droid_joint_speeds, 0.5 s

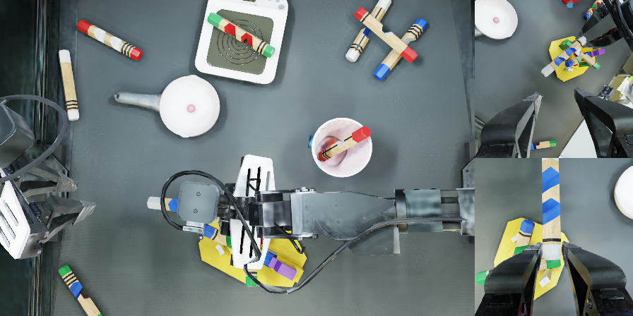R joints 2 13 2 0 44 10, -26 54 163, -2 51 -86, 99 -11 -9, 19. L joints -8 -46 32 10 69 -62, -4 231 298, 8 -59 -81, -62 -66 42, 35. Camera 7 -5 863, 7 6 -100, 0 -100 -6

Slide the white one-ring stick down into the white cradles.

[-0.12, 0.11, -0.10, 0.30, 0.19, -0.98, 1.00, -0.20, -0.25, 0.20, 0.10, -0.21, 0.44, 0.42]
